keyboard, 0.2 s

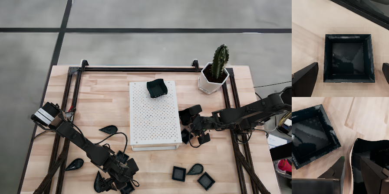R 226 1000 316, -50 84 23, -28 -40 87, 17. L -105 1014 33, 27 85 -45, -86 0 -51, 75. Camera 1040, 0 90 43, 100 0 0

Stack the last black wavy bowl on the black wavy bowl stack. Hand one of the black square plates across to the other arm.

R> a1 f1 w1 x17 L> f1 x24
